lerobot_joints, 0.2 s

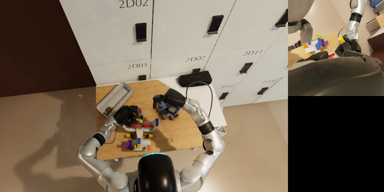R joints -62 -58 34 7 28 -12 30, 304 -42 343, -36 72 -60, 47 69 55, 28, tips -29 66 130, -29 100 126, -56 43 54. L joints -68 60 -96 9 -108 -32 -34, 283 49 290, -56 -75 35, 83 -53 19, 12, tips 6 75 128, 2 92 130, 43 42 58. Camera -32 39 1115, 47 -3 -88, -7 -100 0
{"right_j1.pos": -61.7, "right_j2.pos": -58.2, "right_j3.pos": 34.4, "right_j4.pos": 7.0, "right_j5.pos": 28.5, "right_j6.pos": -12.1, "right_j7.pos": 30.4, "right_grip.pos": 29, "right_thumb_x.pos": -29.4, "right_thumb_y.pos": 65.6, "right_thumb_z.pos": 130.3, "right_index_x.pos": -28.5, "right_index_y.pos": 99.8, "right_index_z.pos": 125.7, "right_middle_x.pos": -56.1, "right_middle_y.pos": 42.6, "right_middle_z.pos": 53.6, "left_j1.pos": -68.5, "left_j2.pos": 59.9, "left_j3.pos": -96.1, "left_j4.pos": 8.6, "left_j5.pos": -108.1, "left_j6.pos": -31.7, "left_j7.pos": -33.9, "left_grip.pos": 13, "left_thumb_x.pos": 5.7, "left_thumb_y.pos": 74.6, "left_thumb_z.pos": 127.9, "left_index_x.pos": 1.9, "left_index_y.pos": 91.6, "left_index_z.pos": 129.6, "left_middle_x.pos": 43.2, "left_middle_y.pos": 41.5, "left_middle_z.pos": 58.3}

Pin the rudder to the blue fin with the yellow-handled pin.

{"right_j1.pos": -62.7, "right_j2.pos": -53.8, "right_j3.pos": 35.9, "right_j4.pos": 11.3, "right_j5.pos": 24.8, "right_j6.pos": -18.0, "right_j7.pos": 30.7, "right_grip.pos": 36, "right_thumb_x.pos": -29.2, "right_thumb_y.pos": 66.4, "right_thumb_z.pos": 130.1, "right_index_x.pos": -28.4, "right_index_y.pos": 99.4, "right_index_z.pos": 125.6, "right_middle_x.pos": -56.1, "right_middle_y.pos": 42.6, "right_middle_z.pos": 53.6, "left_j1.pos": -63.0, "left_j2.pos": 57.2, "left_j3.pos": -87.4, "left_j4.pos": 7.1, "left_j5.pos": -107.8, "left_j6.pos": -27.0, "left_j7.pos": -29.7, "left_grip.pos": 0, "left_thumb_x.pos": 5.7, "left_thumb_y.pos": 74.5, "left_thumb_z.pos": 127.9, "left_index_x.pos": 2.0, "left_index_y.pos": 91.9, "left_index_z.pos": 129.8, "left_middle_x.pos": 43.2, "left_middle_y.pos": 41.5, "left_middle_z.pos": 58.2}
